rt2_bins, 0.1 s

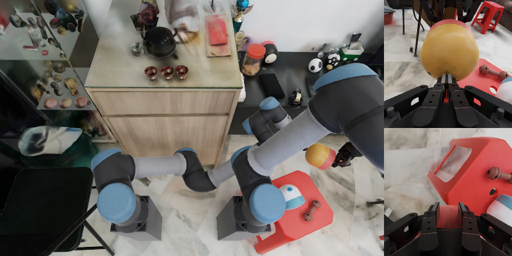R 228 -672 163, -11 21 -97, -84 51 21, 30. L 306 -547 154, -52 -68 -51, -85 49 20, 1. Camera -152 18 1104, 51 -2 -86, 0 -100 2

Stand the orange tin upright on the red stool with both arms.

0 126 129 127 128 128 126 164 127 128 127 129 127 125 255
